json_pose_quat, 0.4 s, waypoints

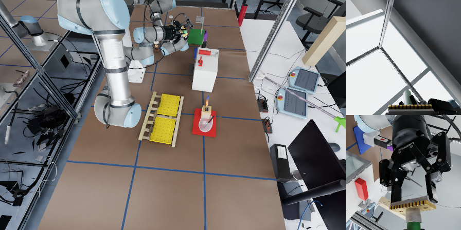R 417 -72 411, 77 60 -23, -8 45 89, 19. L 413 -26 387, 15 -87 48, -61 30 73, 58. Camera 422 -1125 1014, -3 57 -82, 100 8 1
{"right": {"position": [0.417, -0.072, 0.411], "rotation": [0.382, 0.190, 0.762, 0.487], "gripper": 0.019}, "left": {"position": [0.413, -0.026, 0.387], "rotation": [0.799, 0.500, -0.107, 0.316], "gripper": 0.058}}

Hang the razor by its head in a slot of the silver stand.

{"right": {"position": [0.417, -0.072, 0.410], "gripper": 0.003}, "left": {"position": [0.413, -0.025, 0.386], "rotation": [0.800, 0.500, -0.105, 0.314], "gripper": 0.018}}
